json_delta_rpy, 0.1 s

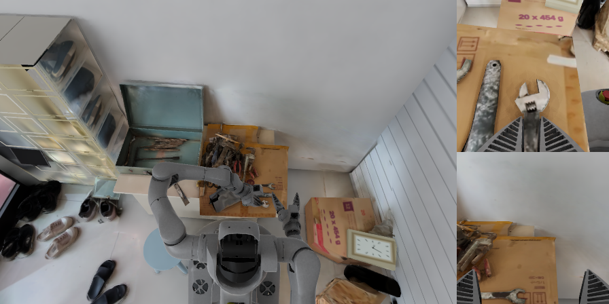R 346 -259 175, 94 0 -34, 0 -100 -1, 119. L 348 -133 39, 3 -49 -87, -100 -4 -1, 17. Camera -188 28 1411, 54 1 -84, 3 -100 0

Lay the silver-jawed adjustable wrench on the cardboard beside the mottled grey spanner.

{"left": {"position": {"x": -0.3, "y": 0.5, "z": -3.6}, "grip": 0.02}}
